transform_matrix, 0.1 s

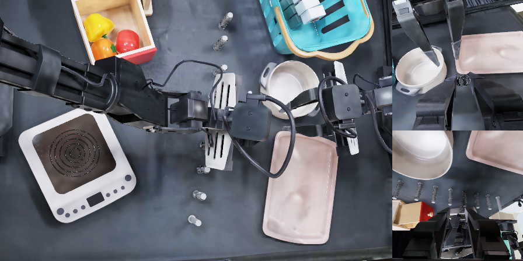R -40 -101 119, -7 65 -76, -99 -11 0, 24. L -57 -53 118, -6 -91 -41, -99 12 -11, 13. Camera -120 202 715, 10 -22 -97, -3 -97 22
right matrix: 0.089 -0.993 -0.071 -0.040 -0.753 -0.114 0.648 -0.101 -0.652 -0.004 -0.759 0.119; gripper: 0.024
left matrix: -0.149 -0.987 -0.061 -0.057 -0.395 0.116 -0.911 -0.053 0.906 -0.112 -0.408 0.118; gripper: 0.013

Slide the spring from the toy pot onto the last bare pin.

right matrix: 0.080 -0.994 -0.069 -0.037 -0.757 -0.106 0.645 -0.123 -0.648 0.001 -0.761 0.131; gripper: 0.026
left matrix: -0.160 -0.979 -0.129 -0.086 -0.461 0.189 -0.867 -0.035 0.873 -0.079 -0.482 0.126; gripper: 0.000
